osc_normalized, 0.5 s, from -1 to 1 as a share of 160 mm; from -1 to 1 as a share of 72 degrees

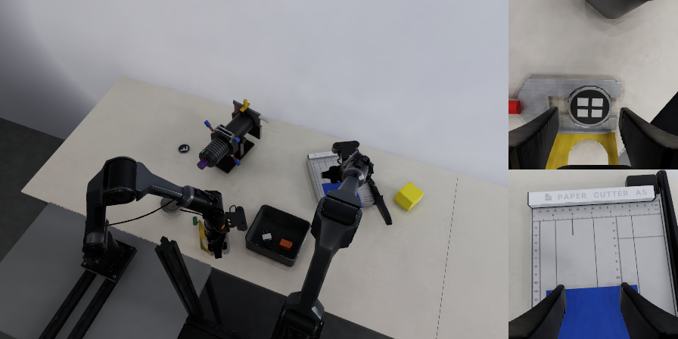R 506 -286 90, 41 22 -89, 46 -89 -1, 51. L 163 13 31, 0 0 -100, -87 -50 0, 57. Camera -275 -278 1154, 54 21 -82, 36 -93 0

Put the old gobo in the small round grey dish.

[0.000, 0.000, 0.000, 0.000, 0.000, 0.000, -0.01, 0.000, 0.000, -0.054, 0.000, 0.000, 0.000, -0.14]
